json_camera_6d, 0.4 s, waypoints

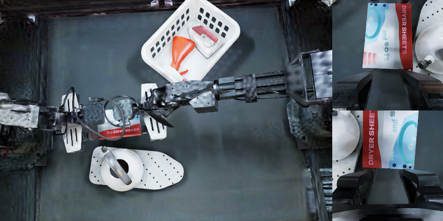R -69 30 858, -40 29 87, -17 -96 24, 38. L -201 44 841, 43 14 89, 16 96 -23, 39. Camera 927, -1 -24 -97
{"right": {"position": [-0.069, 0.030, 0.858], "rotation": [-0.900, 0.055, -0.431, -0.173, -0.955, 0.239], "gripper": 0.038}, "left": {"position": [-0.201, 0.044, 0.841], "rotation": [0.889, -0.240, -0.389, 0.160, 0.961, -0.227], "gripper": 0.039}}

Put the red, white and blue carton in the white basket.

{"right": {"position": [-0.061, -0.013, 0.772], "rotation": [-0.873, 0.064, -0.483, -0.201, -0.951, 0.237], "gripper": 0.037}, "left": {"position": [-0.174, 0.003, 0.763], "rotation": [0.868, -0.279, -0.412, 0.194, 0.952, -0.236], "gripper": 0.038}}
